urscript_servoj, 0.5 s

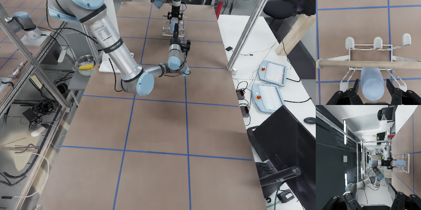R joints 41 -48 62 46 111 122, 481 -46 371, 2 98 18, 0 18 -98, 88. L joints -55 -99 -104 -97 -125 -133, 492 460 138, 0 1 -100, 100 -5 0, 78. Camera 412 -1135 1005, -2 57 -82, 100 6 1
servoj([0.7179, -0.8345, 1.0867, 0.8097, 1.9373, 2.1332]) # right
rq_move(0) # right
servoj([-0.9544, -1.7328, -1.8161, -1.6996, -2.1786, -2.3163]) # left
rq_move(28) # left

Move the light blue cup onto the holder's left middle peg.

servoj([-0.9927, -1.7393, -1.8844, -1.6017, -2.1977, -2.2759]) # left
rq_move(193) # left
